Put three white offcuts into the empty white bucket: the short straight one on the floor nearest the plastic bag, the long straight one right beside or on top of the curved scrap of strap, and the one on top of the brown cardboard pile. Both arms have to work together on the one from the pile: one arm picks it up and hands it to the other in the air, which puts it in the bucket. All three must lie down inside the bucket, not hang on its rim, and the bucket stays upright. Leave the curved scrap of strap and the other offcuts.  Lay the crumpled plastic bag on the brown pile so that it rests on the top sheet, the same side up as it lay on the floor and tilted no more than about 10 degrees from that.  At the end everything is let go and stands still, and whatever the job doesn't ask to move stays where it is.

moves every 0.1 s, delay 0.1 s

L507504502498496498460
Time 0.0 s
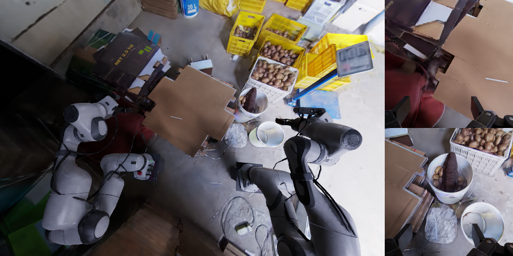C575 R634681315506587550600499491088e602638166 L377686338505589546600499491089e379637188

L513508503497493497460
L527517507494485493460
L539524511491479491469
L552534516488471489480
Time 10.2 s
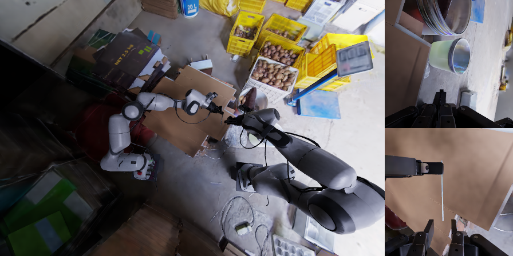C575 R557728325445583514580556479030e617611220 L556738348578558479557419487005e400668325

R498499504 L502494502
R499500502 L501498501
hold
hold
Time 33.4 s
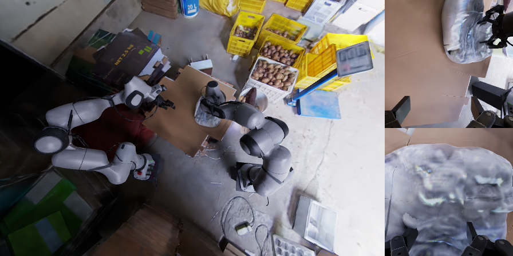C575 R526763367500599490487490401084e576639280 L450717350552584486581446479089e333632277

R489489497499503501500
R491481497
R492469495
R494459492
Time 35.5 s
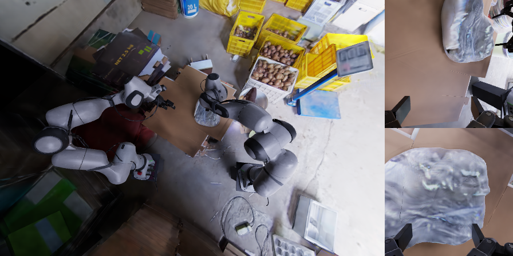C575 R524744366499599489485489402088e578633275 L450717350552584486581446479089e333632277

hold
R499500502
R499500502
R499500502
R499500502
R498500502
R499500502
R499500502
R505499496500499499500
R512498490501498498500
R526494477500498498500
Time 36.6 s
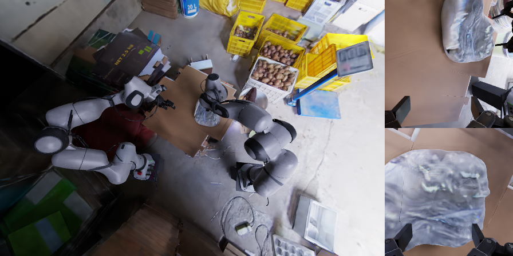C575 R525744366500599489486490402088e579632273 L450717350552584486581446479089e333632277

R538490465500497499500
R551488451501497501500
R561486440501495503500
R568493431501495504500
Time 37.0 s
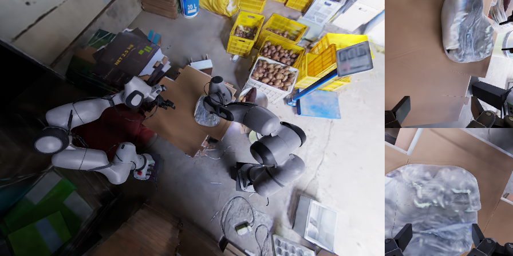C575 R536742357502599490487490401088e585625266 L450717350552584486581446479089e333632277

R571499427501494504500
R569513427502494503460
R566524429502494502460
R561538433502494501460
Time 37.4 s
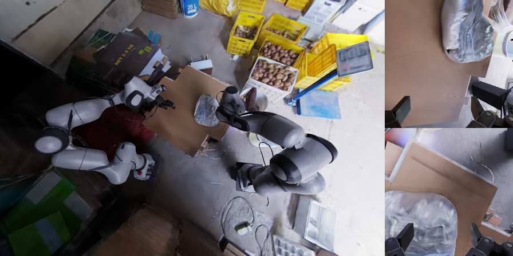C575 R555745338501599490491490401074e596616252 L450717350552584486581446479089e333632277

R556546438502493501462
R552554444502493500471
R549559450501492500482
R545563455501492500492
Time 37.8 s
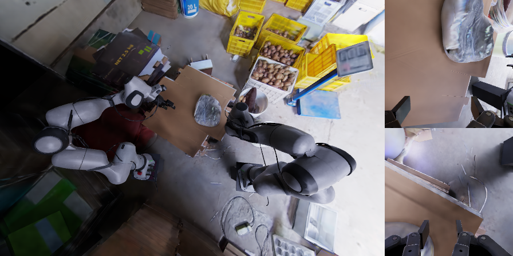C575 R571761319502600491496491400035e601613247 L450717350552584486581446479089e333632277

R542566461500492500500
R539572466500491500500
R536577469499491500500
R532583473499489501500
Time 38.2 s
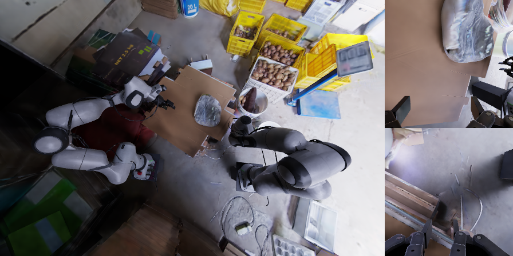C575 R583779306502600492504492400036e599617256 L450717350552584486581446479089e333632277

R528588474499488502500
R523593477499486505500
R518597478499486507500
R512598481499486509500
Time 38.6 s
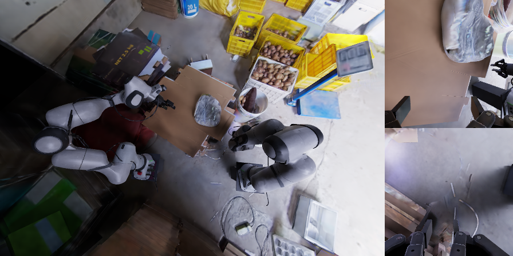C575 R591801297501600493517493402036e597631278 L450717350552584486581446479089e333632277

R506598484500486511500
R500592489500488511500
R498585492501489511500
R496574495501492510500
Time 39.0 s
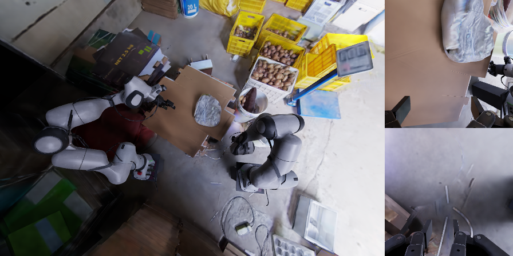C575 R594824291493599492530495405036e607655299 L450717350552584486581446479089e333632277

R497564498501493508500
R499550500501495506500
R500540502501496504500
R500527504501497503500
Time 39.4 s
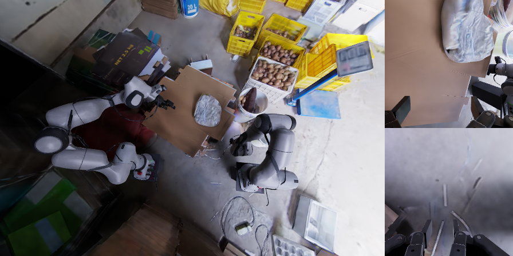C575 R593838289487599492535497407036e614673306 L450717350553584486581446479089e333632277

R500518504501498502500e513521503
R500512504
R501509504
R500507503
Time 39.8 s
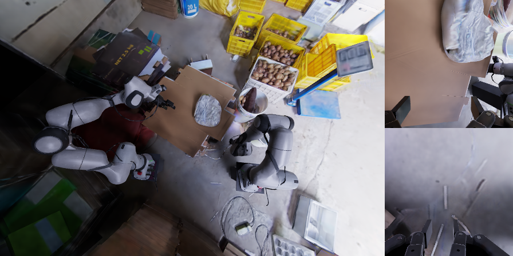C575 R594841289487599492537497407036e615677307 L450717350553584486581446479089e333632277

R499507503
R499507502
R499506501
R500504500
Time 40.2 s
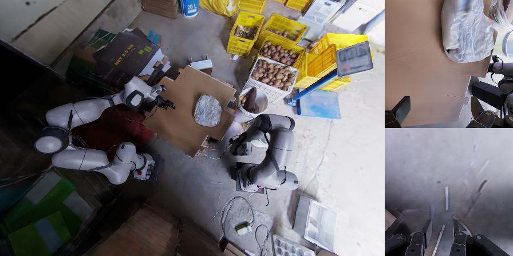C575 R594842290486599492537498407036e617678307 L450717350553584486581446479089e333632277

hold
hold
hold
R500498500
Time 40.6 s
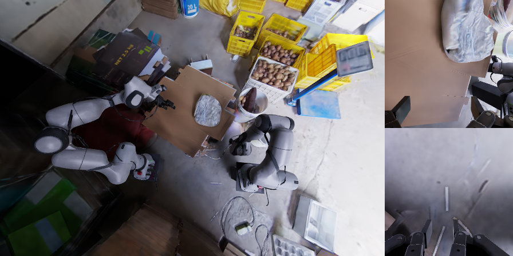C575 R593843290485599492537498407036e618680307 L450717350553584486581446479089e333632277

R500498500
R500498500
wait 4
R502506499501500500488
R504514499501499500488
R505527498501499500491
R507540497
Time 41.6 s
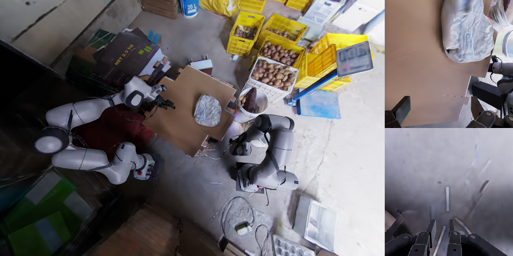C575 R593844290485599493537499407023e618682308 L450717350553584486581446479089e333632277

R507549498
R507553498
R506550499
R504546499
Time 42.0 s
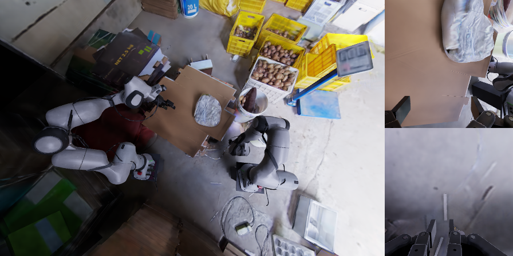C575 R595855290486599492537498407023e618691308 L450717350553584486581446479089e333632277

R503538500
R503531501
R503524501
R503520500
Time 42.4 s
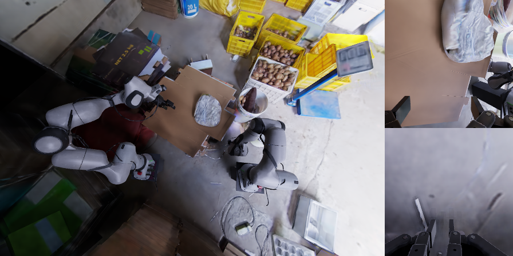C575 R595864290486599493537498407023e618700308 L450717350553584486581446479089e333632277

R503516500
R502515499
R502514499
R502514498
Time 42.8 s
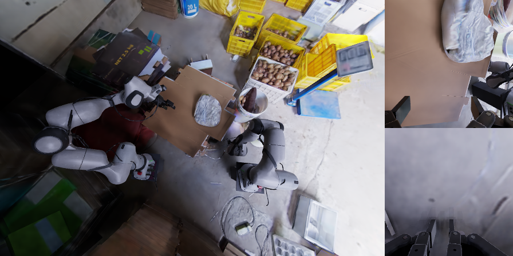C575 R595866290486599493537499407023e618703307 L450717350553584486581446479089e333632277

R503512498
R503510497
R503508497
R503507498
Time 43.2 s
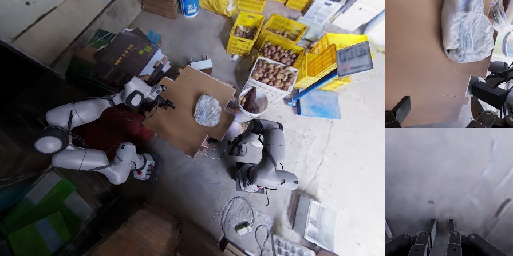C575 R595868290486599493537499407023e618704307 L450717350553584486581446479089e333632277

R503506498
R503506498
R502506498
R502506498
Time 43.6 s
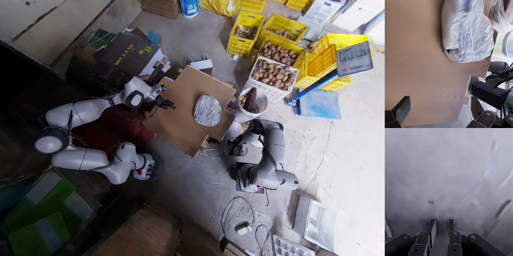C575 R595868290485599494538500408023e619704307 L450717350553584486581446479089e333632277

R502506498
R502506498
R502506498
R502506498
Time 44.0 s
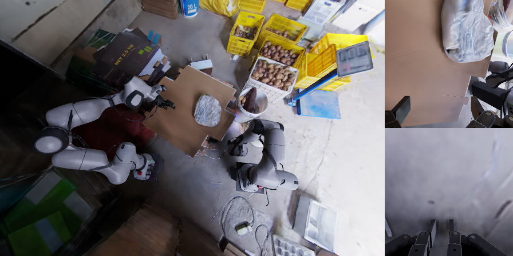C575 R595868290485599494538500408024e620704307 L450717350553584486581446479089e333632277

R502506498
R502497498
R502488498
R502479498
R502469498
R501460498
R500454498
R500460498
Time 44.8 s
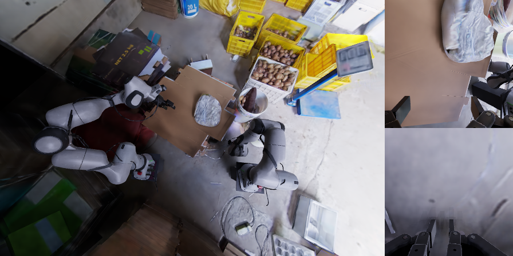C575 R596863290485599494538500408024e620701307 L450717350553584486581446479089e333632277

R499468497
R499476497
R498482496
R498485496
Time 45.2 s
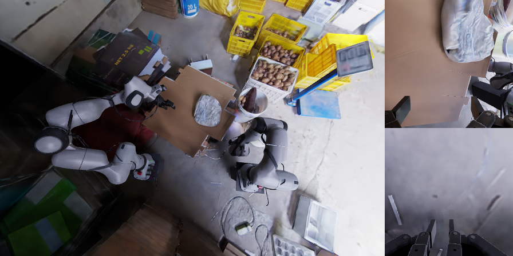C575 R596859290485599494539500408024e620696308 L450717350553584486581446479089e333632277

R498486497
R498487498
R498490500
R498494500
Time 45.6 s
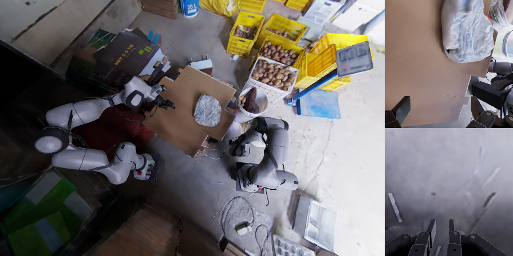C575 R596856289485599494538500408024e620694308 L450717350553584486581446479089e333632277

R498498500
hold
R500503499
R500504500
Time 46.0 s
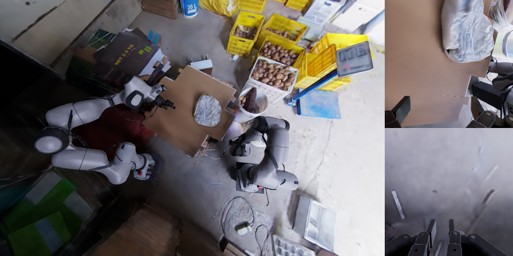C575 R596854290485599494538500407024e620692308 L450717350553584486581446479089e333632277

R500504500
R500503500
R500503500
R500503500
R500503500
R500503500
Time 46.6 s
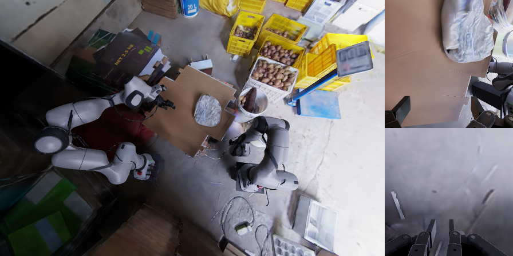C575 R596855289485599493537499407024e619692308 L450717350553584486581446479089e333632277

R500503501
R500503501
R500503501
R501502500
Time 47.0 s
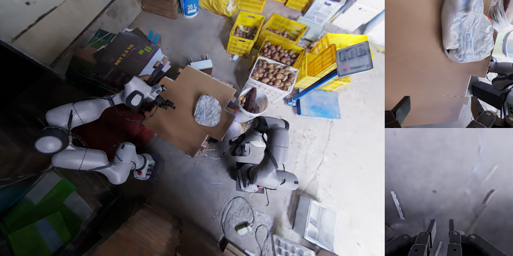C575 R596855290485599493538499407024e619692308 L450717350553584486581446479089e333632277

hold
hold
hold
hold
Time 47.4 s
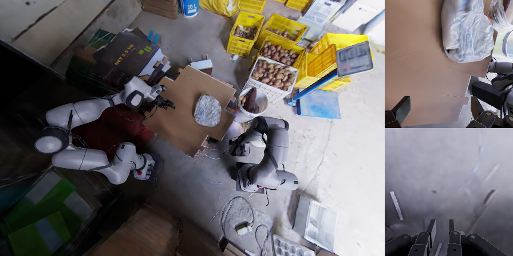C575 R595855289485599493538499407024e619693308 L450717350553584486581446479089e333632277

hold
R500503516501497499500
R499507533502494498500
R498510545502491497500
R498511551502490497500
R499510549501490497500
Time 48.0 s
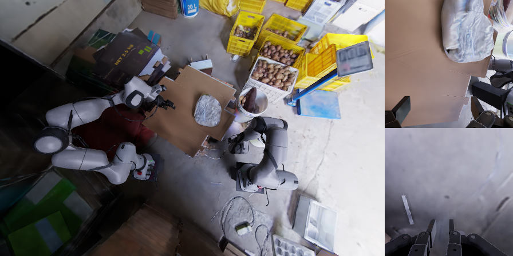C575 R594859301487599494544501410024e615693308 L450717350553584486581446479089e333632277

R500509545501490497500
R502509537501491497500
R503509531501492497500
R503510521500494498500
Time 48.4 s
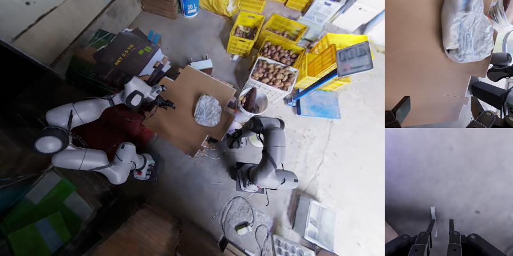C575 R594861312489599495550501413024e612693309 L450717350553584486581446479089e333632277

R503512514500495498500
R503514507500497499500
R503515503
R503515500
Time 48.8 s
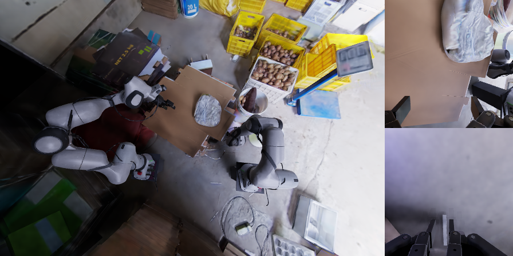C575 R593864316490599495551500414024e610694308 L450717350553584486581446479089e333632277

R503514499
R503512500
R503510500
R503509501
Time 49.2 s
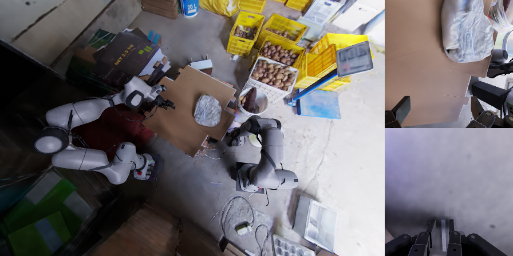C575 R594867315490599495551500414024e610697308 L450717350553584486581446479089e333632277

R503509501
R503507501
R503506500
R503506500
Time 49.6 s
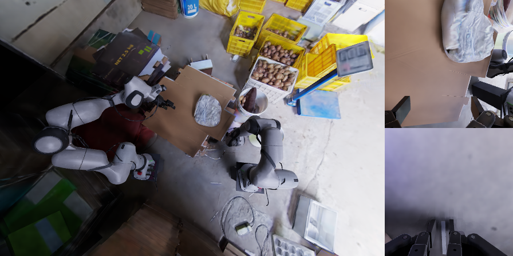C575 R594868315490599495551500414024e610698308 L450717350553584486581446479089e333632277

R503506500
R503506500
R503506500
R503506500
R503506500
R503506500
R503506500
R503506500
R503506500
R503506500
R503504500500498499476
R503502500500498499476
R503502501500498499480
R503499500500498499490
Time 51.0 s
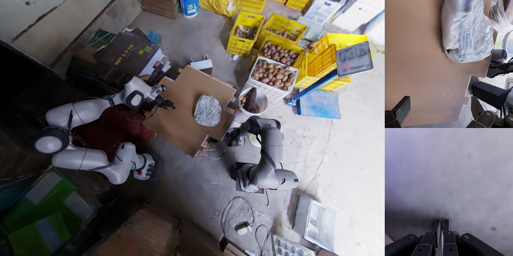C575 R594868316491599495551500414005e610698308 L450717350553584486581446479089e333632277

R503499500500498499495
R503499499500498499495
R503499499500498499495
R503499499
R503499499
R503499499
R503499499
R503499499
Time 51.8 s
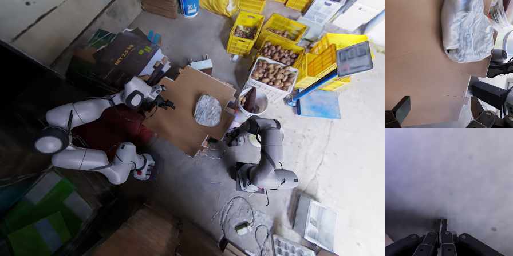C575 R594868316491599495552500415005e609698308 L450717350553584486581446479089e333632277

R503499499
R503499499
R503499499
R502499499
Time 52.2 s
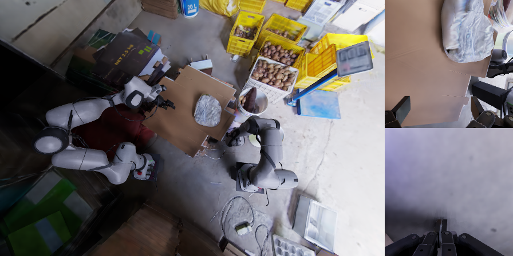C575 R594868316492600495553500415005e609698308 L450717350553584486581446479089e333632277

R502499499
R501499499
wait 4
R499499499
R498499500
R498499500
R498499500
R498499501
R499490500500502501495
R500481500500503501495
R507468498500511501495
R513458497500519501495
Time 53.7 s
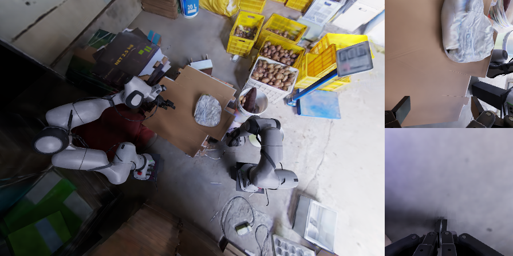C575 R595865315492600494552499415005e611694308 L450717350553584486581446479089e333632277

R522449494500530502495
R528444491500537503495
R534437488500541504495
R538433487500543505495
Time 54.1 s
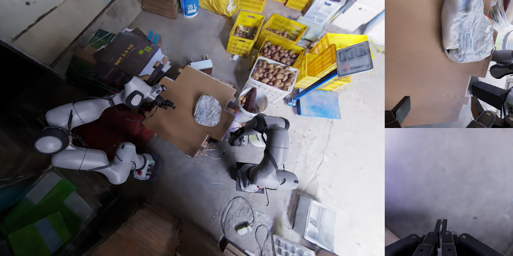C575 R605850312490599496519498402005e623681306 L450717350553584486581446479089e333632277

R542426488500543505495
R543421489500542505495
R544418491500539505495
R545416492501537505495
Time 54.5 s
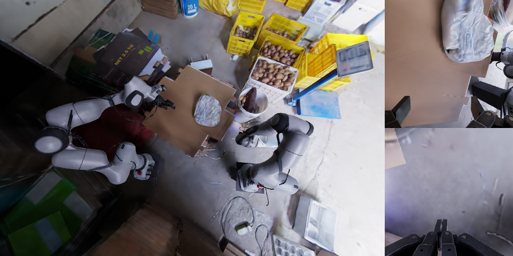C575 R618833309485599500484498401005e639666297 L450717350553584486581446479089e333632277

R546417493500534505495
R548418494498533505495
R553421498497533504495
R557423502497533503495
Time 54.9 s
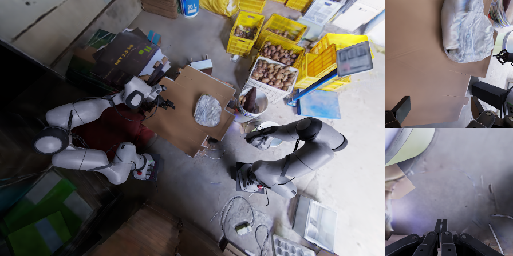C575 R632812307481598505453495412005e651645278 L450717350553584486581446479089e333632277

R563430507496533502495
R568437511494534501495
R573449519493534500495
R576459528492535499495
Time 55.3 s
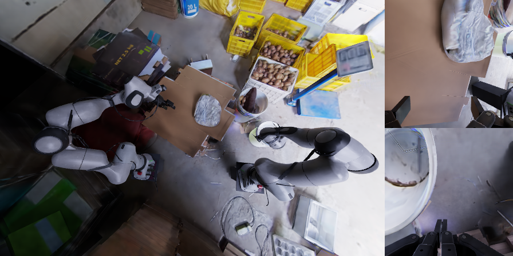C575 R652795307481598505427490432005e650629261 L450717350553584486581446479089e333632277

R575472536493533499495e483493505
R574483539493532498495
R566493540493529498495
R559500539494526498495
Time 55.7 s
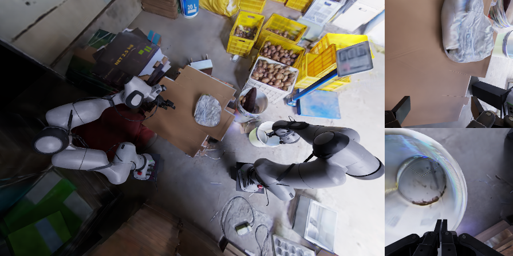C575 R673786313485599503410488459005e645626260 L450717350553584486581446479089e333632277

R550506535495522499495
R545510530495519499495
R538511524495515499495
R532511520496512499495
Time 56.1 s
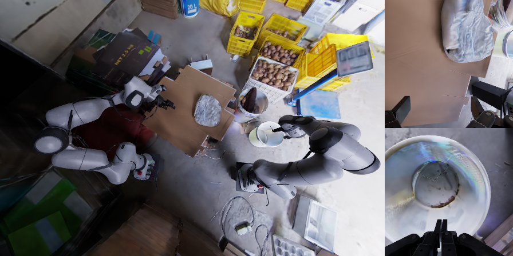C575 R685786320487599501403488478005e646628264 L450717350553584486581446479089e333632277

R523509516497508499495
R516508513498505499495
R511506510
R509505509
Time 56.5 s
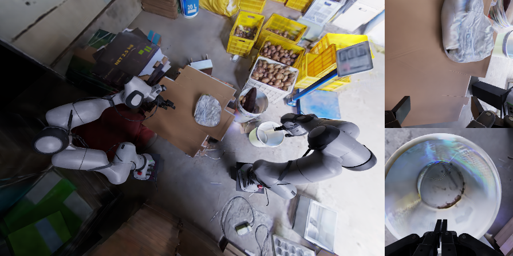C575 R689787322487599500402488484005e647631267 L450717350553584486581446479089e333632277

R509505508
R509504508
R508504507
R505504505
